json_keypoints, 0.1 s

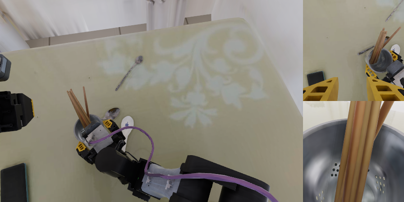R 283 179 63, 73 59 -34, 63 -78 0, 77. L 277 274 303, 45 -1 -89, 1 -100 2, 28. Camera 97 19 698, 40 -4 -92, -9 -100 0
{"right": {"points": [194.8, 108.6, 103.9, 252.1, 217.3, 63.3, 313.0, 141.6, 62.8]}, "left": {"points": [223.0, 275.8, 409.8, 277.8, 250.5, 303.4, 277.1, 298.4, 302.4]}}

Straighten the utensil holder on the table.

{"right": {"points": [184.5, 100.2, 105.3, 242.5, 206.9, 61.9, 301.7, 133.0, 62.4]}, "left": {"points": [223.1, 275.9, 409.8, 277.6, 250.8, 303.2, 277.0, 298.6, 302.3]}}
